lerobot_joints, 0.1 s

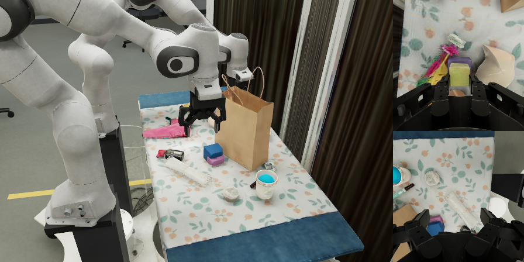R joints 11 -29 -9 -154 -5 125 48, 371 -238 260, 0 0 -100, -100 -6 0, 85. L joints 32 35 -37 -111 30 137 5, 619 219 90, 1 1 -100, -95 -30 -1, 30. Camera 200 -1069 818, 15 82 -55, 98 -18 0
{"right_j1.pos": 11.3, "right_j2.pos": -28.9, "right_j3.pos": -9.5, "right_j4.pos": -153.8, "right_j5.pos": -5.4, "right_j6.pos": 125.1, "right_j7.pos": 47.8, "right_grip.pos": 100, "left_j1.pos": 31.8, "left_j2.pos": 35.3, "left_j3.pos": -36.7, "left_j4.pos": -110.8, "left_j5.pos": 30.4, "left_j6.pos": 136.5, "left_j7.pos": 5.0, "left_grip.pos": 35}

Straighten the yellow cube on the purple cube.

{"right_j1.pos": 11.3, "right_j2.pos": -28.9, "right_j3.pos": -9.5, "right_j4.pos": -153.8, "right_j5.pos": -5.4, "right_j6.pos": 125.1, "right_j7.pos": 47.8, "right_grip.pos": 100, "left_j1.pos": 33.3, "left_j2.pos": 34.9, "left_j3.pos": -38.2, "left_j4.pos": -111.1, "left_j5.pos": 30.3, "left_j6.pos": 135.7, "left_j7.pos": 5.4, "left_grip.pos": 0}
